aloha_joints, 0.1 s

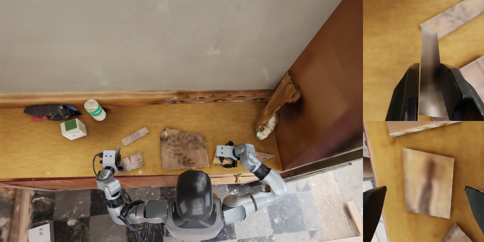R joints -55 -80 34 -28 26 49 72, 235 -158 867, 2 34 -94, 100 -10 -1, 82. L joints -1 53 53 -27 -16 81 -54, 230 355 878, 74 -5 -67, -7 -100 0, 20. Camera 21 58 1888, 36 -1 -93, 1 -100 1
[-0.025, 0.928, 0.920, -0.469, -0.273, 1.408, -0.946, 0.25, -0.958, -1.402, 0.585, -0.492, 0.445, 0.848, 1.253, 1.00]

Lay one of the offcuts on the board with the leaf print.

[0.019, 0.899, 0.912, -0.587, -0.312, 1.407, -0.991, 0.11, -0.958, -1.402, 0.585, -0.492, 0.445, 0.848, 1.253, 1.00]
